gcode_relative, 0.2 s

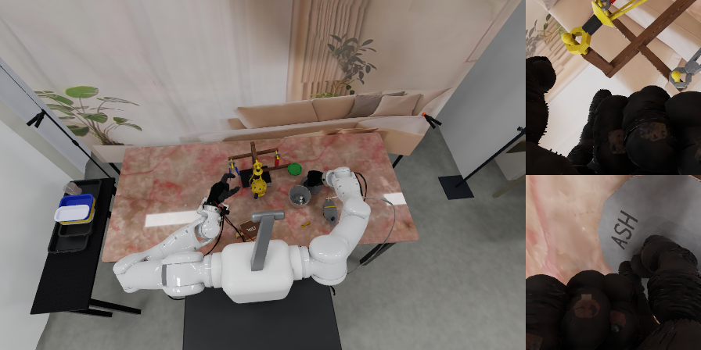R 544 -336 28, 7 -6 -100, -50 -87 2, 19, tips 15 -129 196, 10 -163 196, 8 -122 129, 21 -120 123, 32 -118 111. L 428 73 307, 34 -94 5, 94 34 0, 47, tips -17 113 192, -15 175 195, -1 122 125, 9 123 120, 18 125 101. Camera -197 -17 1426, 50 -3 -86, -9 -100 -2

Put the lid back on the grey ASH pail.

T1 G91 G1 X-1.2 Y-0.1 Z0.4 A0.1 B0.0 C0.0 S4.1
T2 G91 G1 X0.0 Y0.0 Z0.3 A0.0 B0.0 C0.0 S50.0
